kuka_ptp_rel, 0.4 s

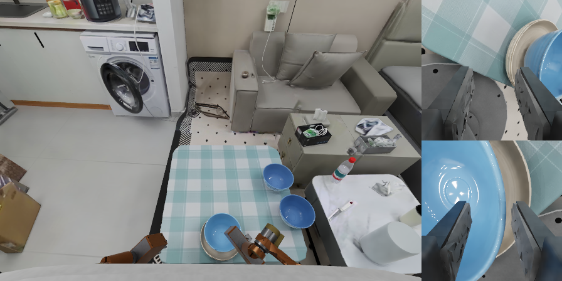R joints 100 -99 -123 -75 -4 63 98, 316 -122 126, 32 9 -94, -71 -64 -30, 22. L joints 90 78 -24 -99 15 49 -124, 277 178 210, 37 -40 -84, 46 -71 54, 22. Base. Camera 73 1 1056, 67 -1 -74, 0 -100 1

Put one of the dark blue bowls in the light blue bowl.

R: PTP_REL {A1 -2.88, A2 7.41, A3 1.80, A4 -9.13, A5 5.70, A6 2.93, A7 -3.57}
R: GRIP(33.4)
L: GRIP(21.0)
